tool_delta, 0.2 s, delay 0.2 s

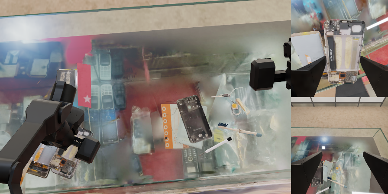R 305 621 381, -10 63 77, 99 1 12, 86. L -215 879 250, -1 100 -3, 92 0 -39, 66. Camera 920, 0 91 42, 100 0 0

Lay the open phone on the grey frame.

R500500500500500500500 L500500513500500500494
